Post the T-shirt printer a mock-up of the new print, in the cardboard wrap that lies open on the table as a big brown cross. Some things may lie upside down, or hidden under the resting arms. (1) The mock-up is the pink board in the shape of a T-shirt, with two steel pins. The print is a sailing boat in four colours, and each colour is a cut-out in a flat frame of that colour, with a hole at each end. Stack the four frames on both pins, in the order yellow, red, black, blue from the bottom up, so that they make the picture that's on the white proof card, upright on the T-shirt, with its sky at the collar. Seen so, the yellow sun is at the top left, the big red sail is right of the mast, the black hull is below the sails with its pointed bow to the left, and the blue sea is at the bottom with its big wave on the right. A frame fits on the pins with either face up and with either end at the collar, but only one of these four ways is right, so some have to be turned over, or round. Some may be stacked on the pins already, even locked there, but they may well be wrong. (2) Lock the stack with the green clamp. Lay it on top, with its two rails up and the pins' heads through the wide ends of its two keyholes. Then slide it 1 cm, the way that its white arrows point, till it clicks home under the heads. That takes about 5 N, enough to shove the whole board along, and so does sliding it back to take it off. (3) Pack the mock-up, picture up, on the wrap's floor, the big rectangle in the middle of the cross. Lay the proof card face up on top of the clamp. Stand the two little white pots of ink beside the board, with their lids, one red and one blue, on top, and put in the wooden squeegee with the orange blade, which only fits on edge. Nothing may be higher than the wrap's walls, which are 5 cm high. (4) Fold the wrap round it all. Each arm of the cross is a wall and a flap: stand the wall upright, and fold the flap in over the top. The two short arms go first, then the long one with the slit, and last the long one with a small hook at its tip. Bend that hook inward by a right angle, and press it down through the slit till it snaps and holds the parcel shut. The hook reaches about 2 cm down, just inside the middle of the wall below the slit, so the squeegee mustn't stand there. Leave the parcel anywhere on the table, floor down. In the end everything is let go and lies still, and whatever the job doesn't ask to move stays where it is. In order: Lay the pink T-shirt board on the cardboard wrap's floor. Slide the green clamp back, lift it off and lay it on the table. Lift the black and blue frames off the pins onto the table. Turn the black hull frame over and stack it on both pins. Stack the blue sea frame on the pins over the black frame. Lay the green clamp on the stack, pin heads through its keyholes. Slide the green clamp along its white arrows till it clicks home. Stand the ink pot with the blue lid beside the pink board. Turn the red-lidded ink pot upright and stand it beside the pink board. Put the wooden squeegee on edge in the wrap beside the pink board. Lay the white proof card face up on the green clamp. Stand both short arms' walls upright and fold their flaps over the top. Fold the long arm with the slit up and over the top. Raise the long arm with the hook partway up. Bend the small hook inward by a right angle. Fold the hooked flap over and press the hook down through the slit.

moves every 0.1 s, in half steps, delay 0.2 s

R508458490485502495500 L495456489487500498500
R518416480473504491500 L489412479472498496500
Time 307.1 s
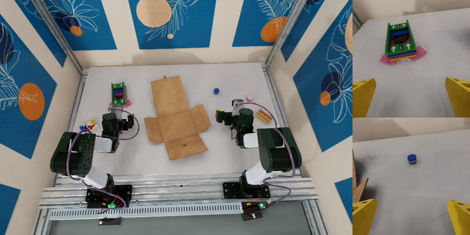C560 R562723388481542589598516514093 L423725385495545589600507501093

R522368475464504487500 L487366475464498494500
R527358472458504481500 L486356469457496491500
R532400449438506480500 L486402443438496491500
R535438431425508478500 L488440423424498491500
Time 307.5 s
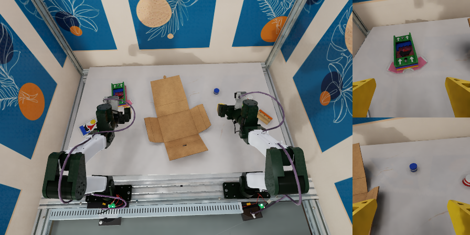C560 R562700389482546587598513513093 L422700387495548588600506502093

R536440421424508479500 L487440414421498490500
R536428421428508479500 L486426417425496490500
R536424421428508479500 L489422417427496489500
R537422419428506479500 L489426413426496487500
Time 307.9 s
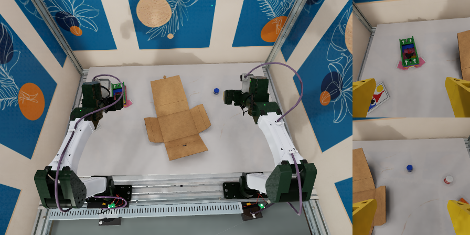C560 R566681385489569572599508507093 L419680382496569572600504502093

R529460426443504484500 L494464422440498490500
R523498434458504489500 L497502431455498492500
R517528440467502492500 L503534437465500493500
R513518464480502494500 L503526458476500496500
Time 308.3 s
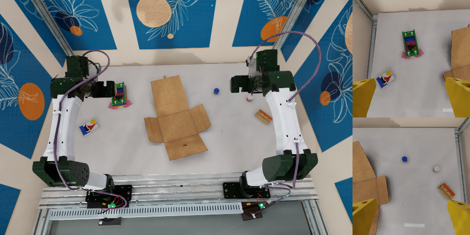C560 R569668380496583555600502504093 L418668377498583556600501502093

R510506482490502495500 L500514477486498497500
R511500491494502494500 L499508484491498496500
R509496495 L499504491493498497500
R506492499
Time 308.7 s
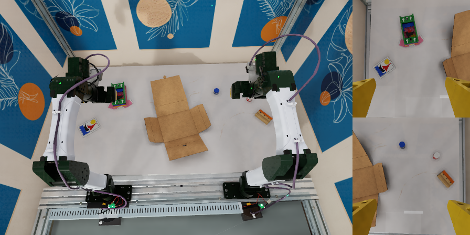C560 R570671375498588547600501503093 L418671372499588548600501502093

R503494501
R501496502 L499492503
L499492503
L499496503
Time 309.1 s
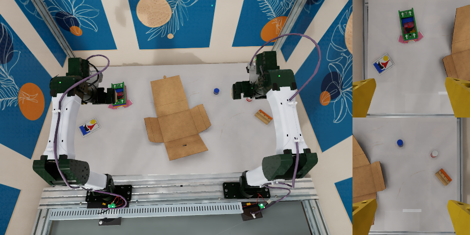C560 R571671375499588547600499503093 L418671372499589546600500502093

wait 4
L498518523500498500500
L495538545499496498500
L493556565497494499500
L492568578497494499500
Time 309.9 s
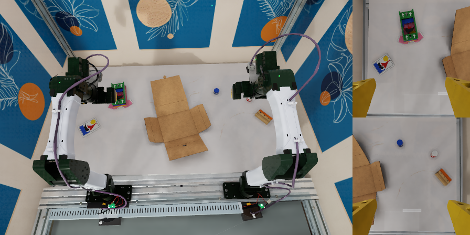C560 R571671375499588547600499503093 L418672373499589545600499503093

L493572580497492499500
L490568579500492500500
L489566577500492500500
L487566578501492502500
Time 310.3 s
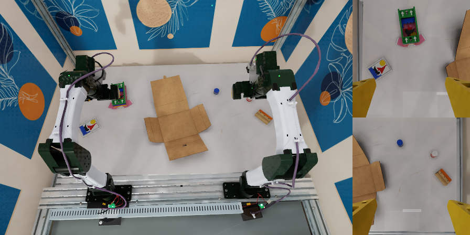C560 R571671375499588547600499503093 L417683384499591541600498506093

L486566577499492503500
L487564578501492502500
L487558581502490503500
L486550584504490502500
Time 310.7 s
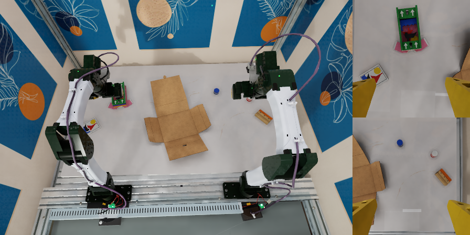C560 R571671375499588547600499503093 L417693392499593537600497509093

L484548585505490504500
L483552583503490505500
L483556579503490505500
L480560578501490506500
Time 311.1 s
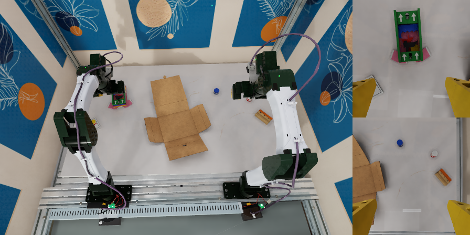C560 R571671375499588547600499503093 L416704405499594535599496513093

L481560575500490507500
L479556572500490507500
L480542552500492507500
L482542528500494507500
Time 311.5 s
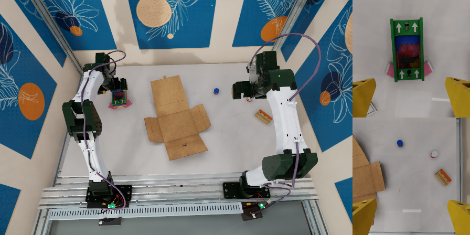C560 R571671375499588547600499503093 L415713416499594533599495516093

L485540514503494508500
L485544509503496508500
L487552506500496507500
L486548504500496507500
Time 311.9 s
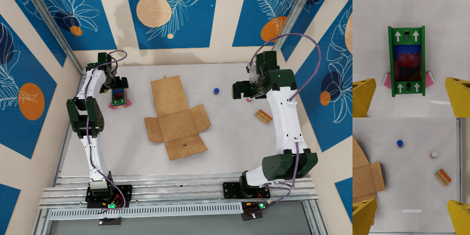C560 R571671375499588547600499503093 L415717419499594534598495518093

L487542506500496507500
L488544503498498508500
L488544503498498508500
L487548501498498508500
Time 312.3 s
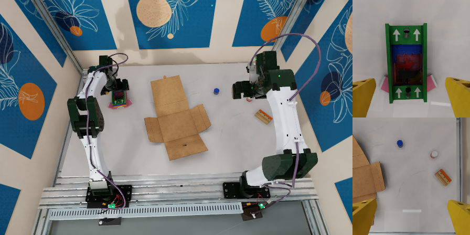C560 R571671375499588547600499503093 L415720420499594534598495518093

L487550498495498508500
L487544498495498508500
L486536500498498508500
L487532498498498508500
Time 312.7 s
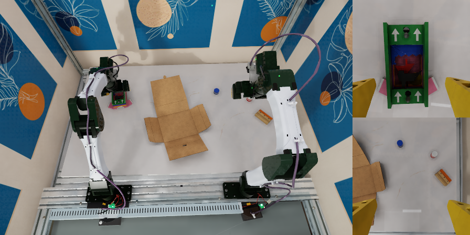C560 R571671375499588547600499503093 L415723420499594535598495518093

L486530497496498509500
L487524498498498508500
L487524498498498508500
L489524497497498507500
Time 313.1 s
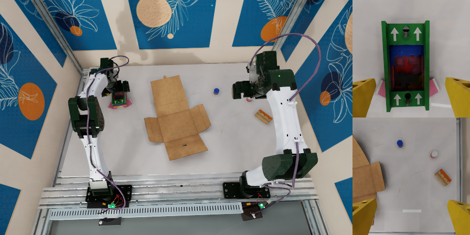C560 R571671375499588547600499503093 L415724420498594535598495518093

L492518498496498505500
L494510499
hold
hold
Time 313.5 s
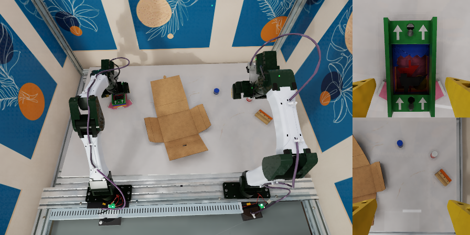C560 R571671375499588547600499503093 L413727420495594534598498519093

hold
L502496499
L502496499
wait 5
L507506503
L511514507500502500500
L511522507
L511528507
L510538505
L509544504
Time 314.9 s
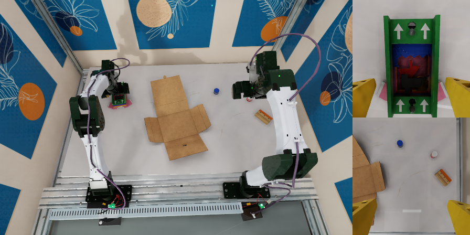C560 R571671375499588547600499503093 L413728420494594534598499520093

L509544504
L509534504
L510530505
L510528505
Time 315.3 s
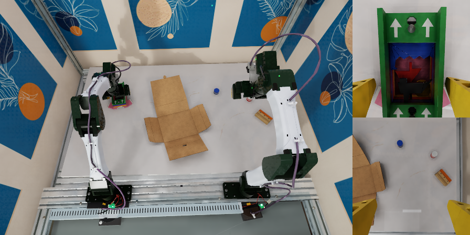C560 R571671375499588547600499503093 L413733420494594533598499520093

L509532504
L510536501
L510536501
L511528503
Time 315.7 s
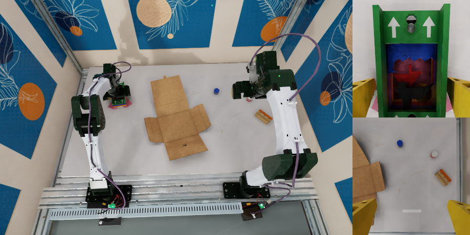C560 R571671375499588547600499503093 L413735420494594534598499520093

L511522503
L510516501
L510516501
L509516499
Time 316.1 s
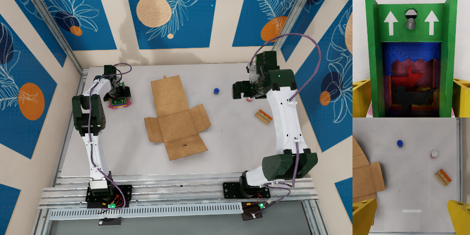C560 R571671375499588547600499503093 L413736421494594534598499520093

L510516501
L506516499
L506512499
L506504499
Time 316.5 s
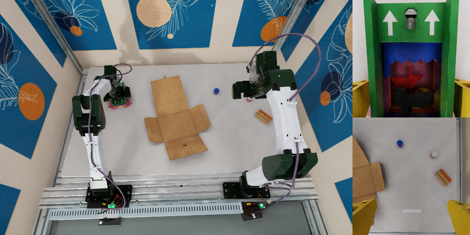C560 R571671375499588547600499503093 L413738421494594534598499520093

L506498501
L504498502
hold
hold
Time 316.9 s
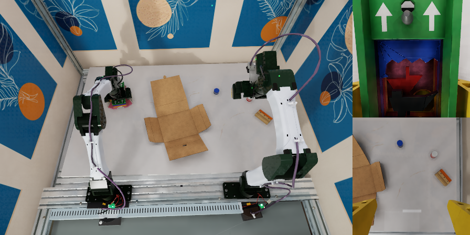C560 R571671375499588547600499503093 L414739420495594533598499519093

hold
L500498500502500499475
L498498501502500499475
L500498500500500500488
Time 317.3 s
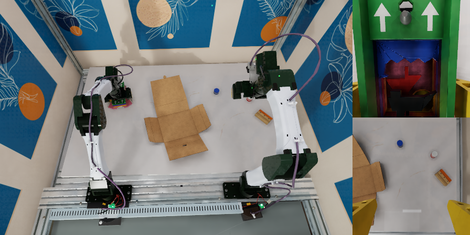C560 R571671375499588547600499503093 L414739420495594533598499519081

L500498500499500498490
L500498500499500498490
L500498500499500498490
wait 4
L502452499
L502404499
L524372485502514499490
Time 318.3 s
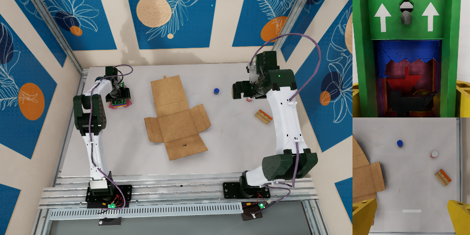C560 R571671375499588547600499503093 L414738420495594533598499519080

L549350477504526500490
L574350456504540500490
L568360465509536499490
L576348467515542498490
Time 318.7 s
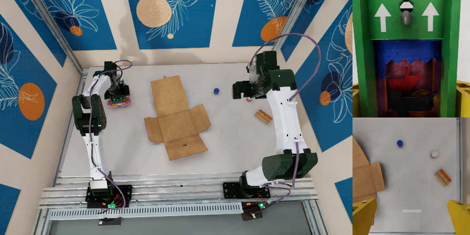C560 R571671375499588547600499503093 L417730417496597526599501514080

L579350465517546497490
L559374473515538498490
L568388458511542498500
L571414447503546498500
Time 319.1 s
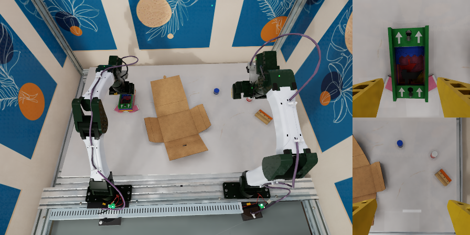C560 R571671375499588547600499503093 L429714414502595531600499495070

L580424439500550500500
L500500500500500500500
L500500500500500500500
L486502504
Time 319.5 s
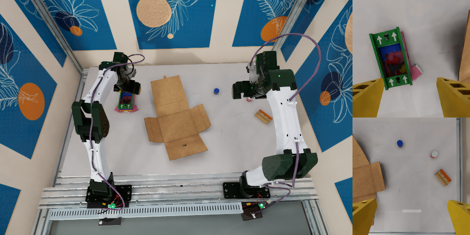C560 R571671375499588547600499503093 L439709409507596528598500478070

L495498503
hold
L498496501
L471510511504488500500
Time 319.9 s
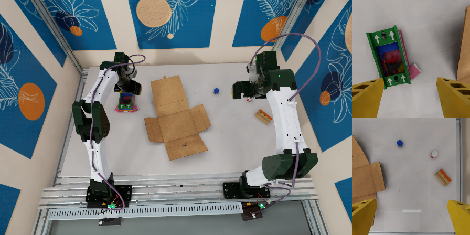C560 R571671375499588547600499503093 L437710409506596528598499481070

L446522519508474497500
L442524520508474497500
L434532522509470499519
L441530527512470500519
L451528523513474502510
L465532519510482501505
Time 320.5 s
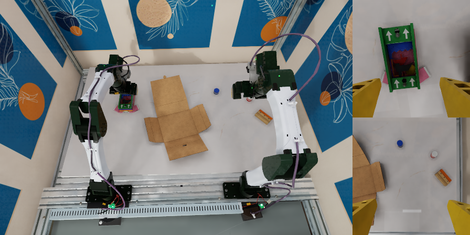C560 R571671375499588547600499503093 L429715411504595530600498494088

L476534515508488502505
L484534512507492503500
L486532511505494504500
L486530508505496504500
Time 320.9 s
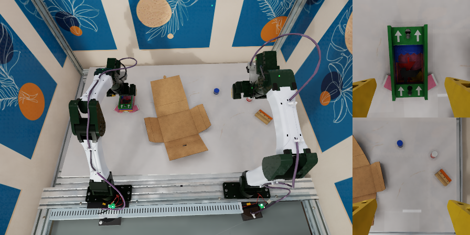C560 R571671375499588547600499503093 L426719412503595532600497500092

L485528507505496504500
L486528504503496505500
L487524506503496505500
L487526506
